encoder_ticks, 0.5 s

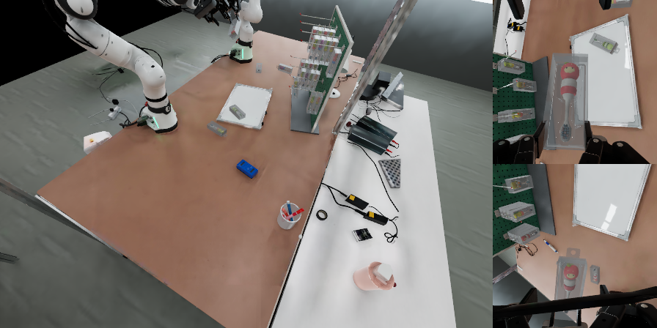R joints 67 -43 6 -149 -10 148 142, 160 -73 486, 34 58 -74, -78 -26 -57, 76. L joints -102 -23 12 -128 44 111 -19, 161 51 453, 57 -18 -80, -82 -13 -55, 46. Camera 851 -1152 876, -24 55 -80, 88 47 6
2806,1559,2116,358,1939,3732,3665,76,886,1786,2185,591,2552,3307,1830,46

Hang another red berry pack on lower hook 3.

2808,1559,2114,361,1939,3729,3660,76,892,1854,2161,634,2580,3303,1718,6
